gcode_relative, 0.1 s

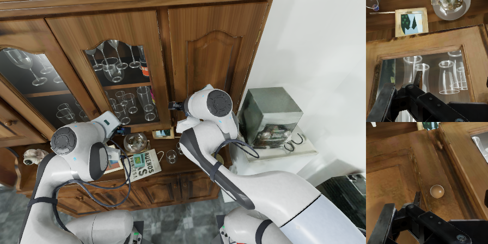R 413 -50 561, 69 26 -68, -7 95 29, 88. L 372 257 493, 70 -2 -72, 9 99 6, 88. Camera -121 -36 1069, 66 -2 -75, -6 -100 -3

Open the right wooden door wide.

T1 G91 G1 X0.4 Y-0.8 Z-0.1 A0.0 B0.0 C0.0 S88.0
T2 G91 G1 X0.3 Y-3.0 Z-3.1 A0.0 B0.0 C0.0 S87.8
